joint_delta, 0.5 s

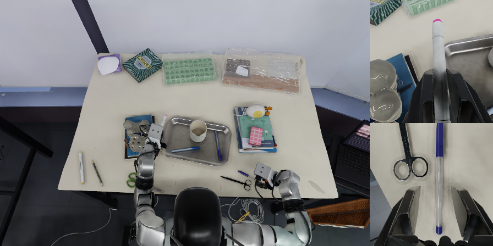R joints -5 -66 0 -2 10 26 72, 224 -263 27, 19 41 -89, 88 -47 -2, 35. L joints -42 23 3 -13 -2 71 -22, 411 157 117, 85 -20 -49, -29 -95 -11, 14. Camera -29 23 1052, 45 3 -89, 2 -100 -2

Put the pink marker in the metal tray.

R503481505507531492479500 L418480428729478429436496
